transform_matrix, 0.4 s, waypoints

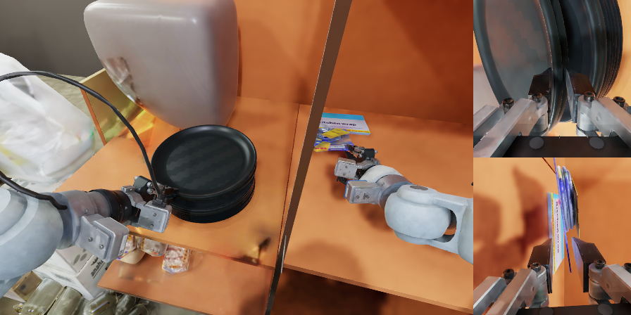R 525 -435 76, 90 -34 -25, 23 -10 97, 20. L 508 61 106, 53 -63 -57, -36 44 -82, 13. Camera 115 66 519, 71 -27 -64, -36 -93 0
right matrix: 0.358 0.232 0.904 0.525 0.934 -0.098 -0.345 -0.435 0.008 0.968 -0.252 0.076; gripper: 0.020
left matrix: -0.767 -0.364 0.528 0.508 -0.642 0.438 -0.630 0.061 -0.002 -0.822 -0.569 0.106; gripper: 0.013

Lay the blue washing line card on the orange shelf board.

right matrix: 0.368 0.242 0.898 0.524 0.930 -0.098 -0.355 -0.441 0.002 0.965 -0.261 0.062; gripper: 0.000
left matrix: -0.766 -0.366 0.528 0.509 -0.642 0.438 -0.629 0.063 -0.002 -0.821 -0.571 0.106; gripper: 0.000
